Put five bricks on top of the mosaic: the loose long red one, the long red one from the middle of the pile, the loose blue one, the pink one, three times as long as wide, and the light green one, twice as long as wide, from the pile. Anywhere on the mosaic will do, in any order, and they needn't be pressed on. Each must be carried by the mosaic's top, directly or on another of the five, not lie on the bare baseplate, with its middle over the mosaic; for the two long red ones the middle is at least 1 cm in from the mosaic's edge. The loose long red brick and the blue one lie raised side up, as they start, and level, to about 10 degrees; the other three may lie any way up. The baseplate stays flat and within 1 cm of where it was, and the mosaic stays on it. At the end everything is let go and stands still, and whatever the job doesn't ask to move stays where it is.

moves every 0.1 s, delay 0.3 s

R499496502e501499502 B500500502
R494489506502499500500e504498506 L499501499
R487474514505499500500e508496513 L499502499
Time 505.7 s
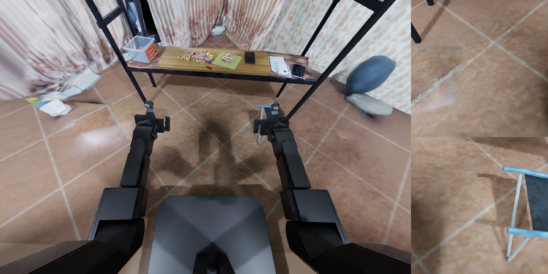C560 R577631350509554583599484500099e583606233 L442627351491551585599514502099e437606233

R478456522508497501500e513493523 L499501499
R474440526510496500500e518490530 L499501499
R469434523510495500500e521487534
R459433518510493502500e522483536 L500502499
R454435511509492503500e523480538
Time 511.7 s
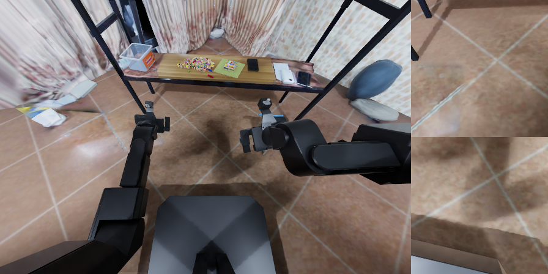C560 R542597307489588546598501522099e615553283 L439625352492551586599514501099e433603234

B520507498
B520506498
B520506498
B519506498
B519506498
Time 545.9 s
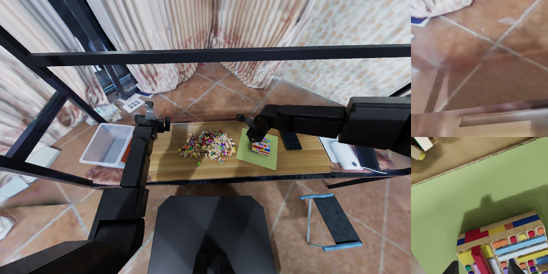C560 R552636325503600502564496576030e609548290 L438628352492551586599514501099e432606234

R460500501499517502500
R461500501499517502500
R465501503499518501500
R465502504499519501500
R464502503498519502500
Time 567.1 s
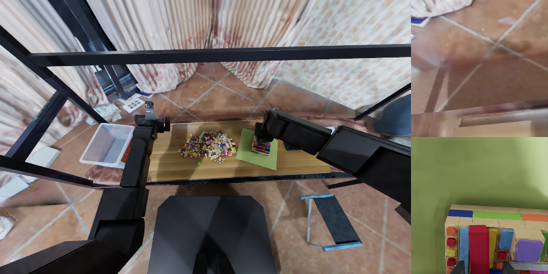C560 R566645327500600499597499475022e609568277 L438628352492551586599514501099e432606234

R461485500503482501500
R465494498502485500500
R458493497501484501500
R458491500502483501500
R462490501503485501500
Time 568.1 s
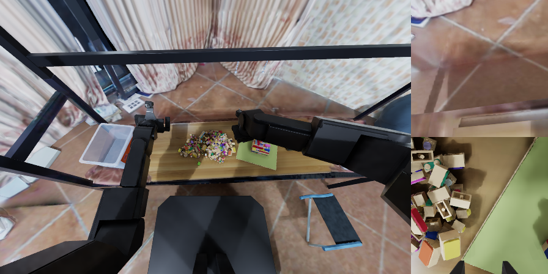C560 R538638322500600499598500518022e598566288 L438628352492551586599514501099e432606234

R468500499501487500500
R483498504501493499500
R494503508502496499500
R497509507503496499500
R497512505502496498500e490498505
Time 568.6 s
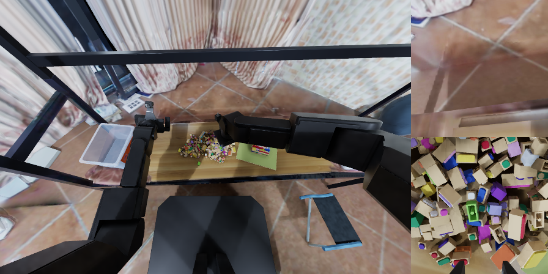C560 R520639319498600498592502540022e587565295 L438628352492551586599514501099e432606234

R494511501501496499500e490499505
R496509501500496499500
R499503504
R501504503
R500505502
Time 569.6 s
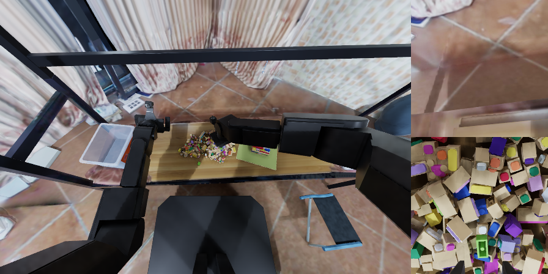C560 R517645321499600501589501546022e582566296 L438628352492551586599514501099e432606234

hold
hold
hold
hold
hold
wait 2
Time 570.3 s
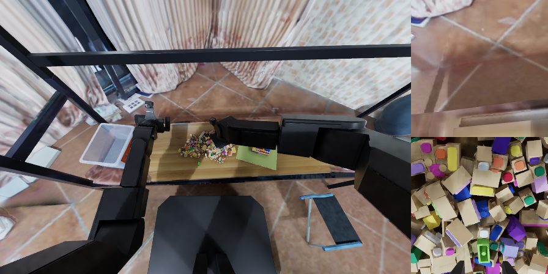C560 R517647321500600500588500547022e581567296 L438628352492551586599514501099e432606234

R501501500500496500492
R501503499500492500492
R503503501501495499500
R505502505
R504503505
R503504505
R502505503
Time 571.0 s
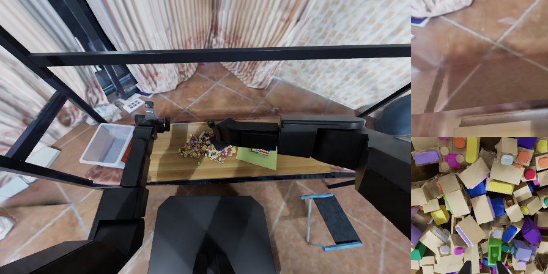C560 R517649319499600499585501553014e581567296 L438628352492551586599514501099e432606234

R501506501
R500505499
R501502500
hold
hold
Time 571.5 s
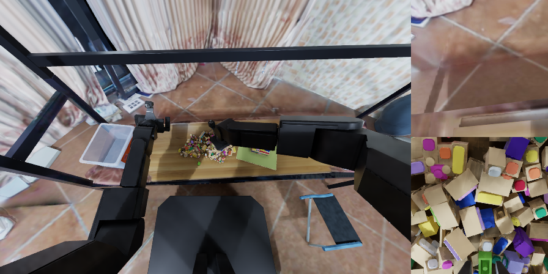C560 R517651320500600500585500553014e581567296 L438628352492551586599514501099e432606234

hold
R500499501500500500485
R500500501500500500485
R500500501500500500494
R500499501500500500494
R500499500500500500494
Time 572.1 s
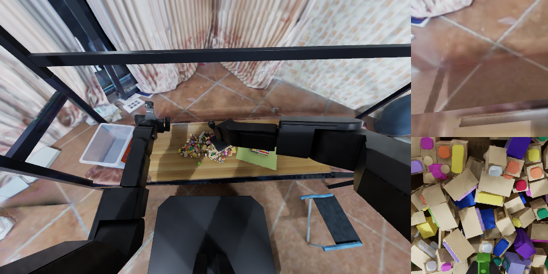C560 R517651320500600500585500553006e580568296 L438628352492551586599514501099e432606234

R502494502
R503488503
R504474503501504500494
R501462502501508501494
R513458505502512503494
R527461506502515503494
R538476503500515501494
R537487503501514501494
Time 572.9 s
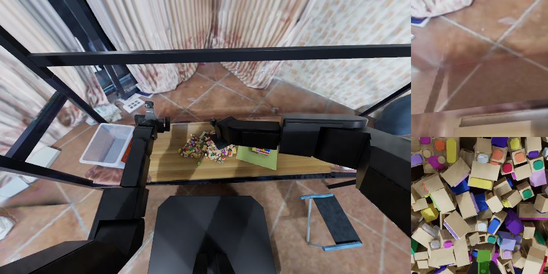C560 R518646319502600499588499547006e582566296 L438628352492551586599514501099e432606234

R529492501501511502494
R530495498500511502494
R534499495499513501494
R532498496499512501494
R532497498499512501494
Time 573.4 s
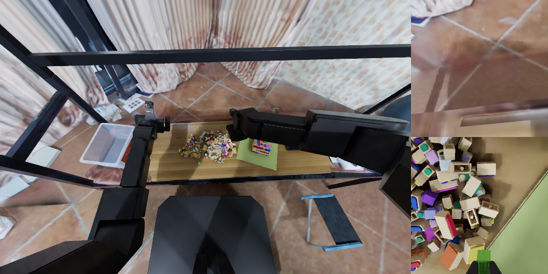C560 R535636323501600501598499521006e597562292 L438628352492551586599514501099e432606234

R533496499500513502494
R531497498500512501494
R534499497500512501494
R530499498500512501494
R532499498500512500494
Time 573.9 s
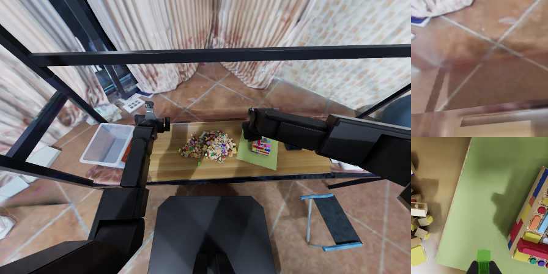C560 R552637323501600500600499498006e607562284 L438628352492551586599514501099e432606234

R520499499500507501494
R514504498499505501494
R513510498499505500494
R516512498499505499494
R514510498499504500494
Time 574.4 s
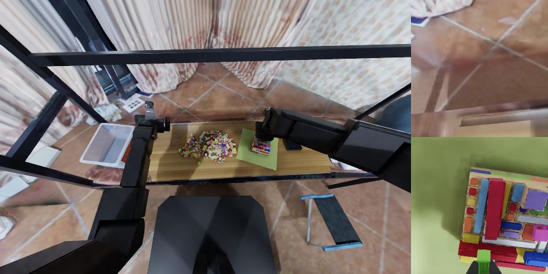C560 R563637323499600501598501483006e613562278 L438628352492551586599514501099e432606234

R511507500500504500494
R510504499500503500494
R507505498
R505506498
R505507498
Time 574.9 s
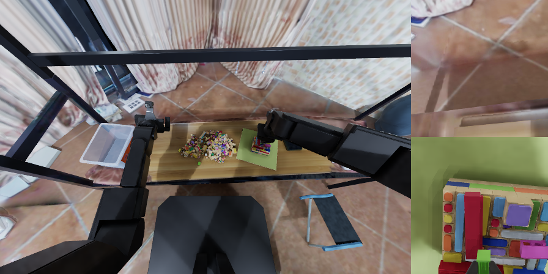C560 R566642324500600501597501478006e614564276 L438628352492551586599514501099e432606234

R503507498
R503505498
R503502499
hold
hold
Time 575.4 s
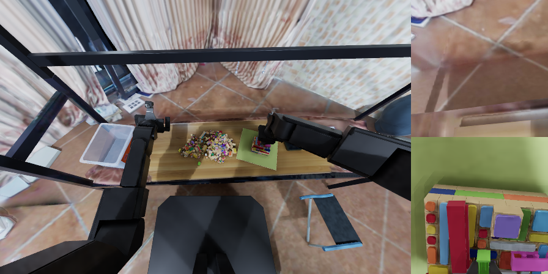C560 R568645323500600501597500477006e614565275 L438628352492551586599514501099e432606234

hold
R500499499499501501514
R501499499500500500513
R501500499500500500511
hold
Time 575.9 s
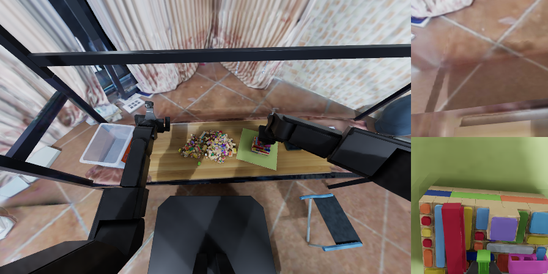C560 R569645323500600500597500476007e614565275 L438628352492551586599514501099e432606234

hold
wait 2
R501491500
R502483500
R501466503
R502452506
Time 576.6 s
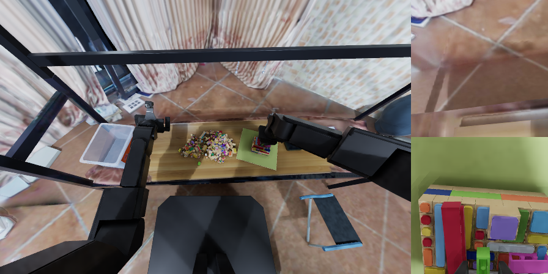C560 R569645323500600500597500476018e614565275 L438628352492551586599514501099e432606234

R499445511504498500500
R497449507503498500500
R496470503503497500500
R499486504503497500500
R500496500
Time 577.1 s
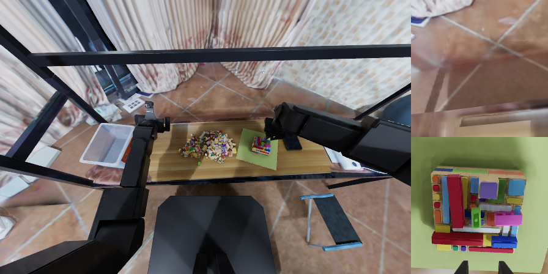C560 R570629323499600498597500474018e618558276 L438628352492551586599514501099e432606234

R501497500
R501497500
R501496501
R501497501
R501497502
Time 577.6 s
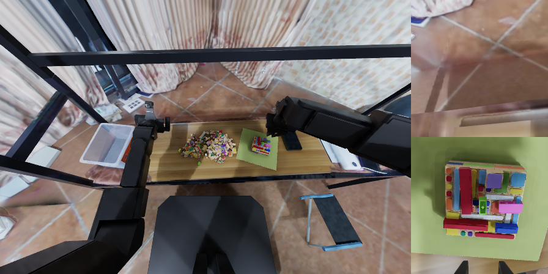C560 R569625323499600499597501476018e619555277 L438628352492551586599514501099e432606234

R500497502
R500497502
R500498501
hold
hold
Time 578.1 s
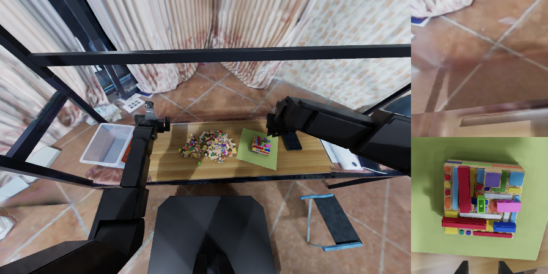C560 R569624323499600500597501476018e620554276 L438628352492551586599514501099e432606234

hold
hold
hold
hold
hold
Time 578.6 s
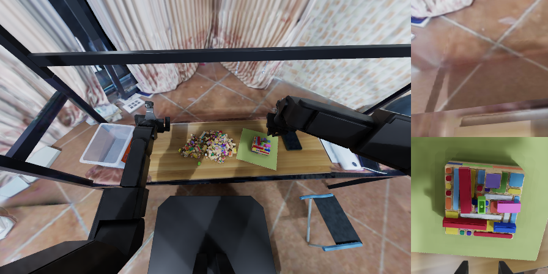C560 R569624323499600500597501476018e620554277 L438628352492551586599514501099e432606234

hold
hold
hold
hold
hold
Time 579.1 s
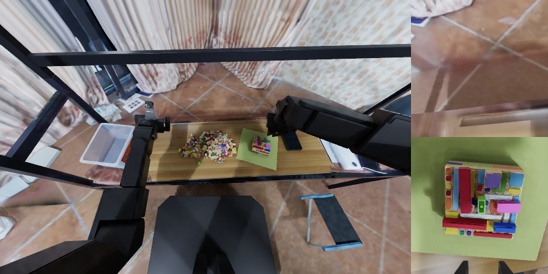C560 R569624323499600500597501476018e620554277 L438628352492551586599514501099e432606234

hold
hold
hold
hold
hold
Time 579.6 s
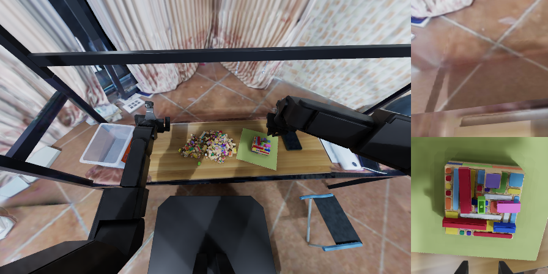C560 R569624323499600500597501476018e620554277 L438628352492551586599514501099e432606234

done
